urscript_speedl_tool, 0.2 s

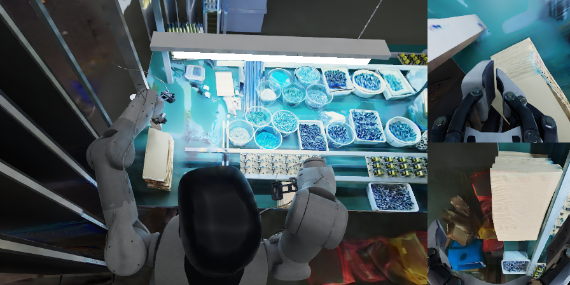R 357 1028 326, 0 100 0, 7 0 100, 126. L -244 1026 705, 0 96 29, 82 17 -54, 0. Camera 1198, 1 87 50, 100 -2 0

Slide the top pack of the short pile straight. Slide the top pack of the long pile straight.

speedl(in_tool([0.000, 0.000, 0.000, 0.00, 0.00, 0.00]), a=5) # right
rq_move(0) # right
speedl(in_tool([-0.014, 0.107, -0.080, -0.11, -0.17, 0.02]), a=5) # left
rq_move(255) # left
